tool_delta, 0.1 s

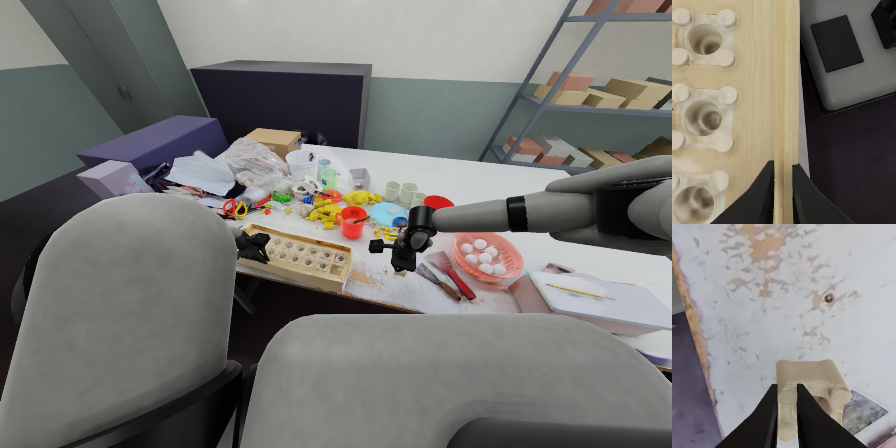R 211 561 337, 0 100 1, 28 -1 96, 10. L -254 581 379, 54 82 -18, -29 -1 -96, 9. Base. Camera 664, 0 72 70, 100 0 0

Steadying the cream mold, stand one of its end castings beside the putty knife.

R496496537501499500490 L500500500500500500491 B500500500
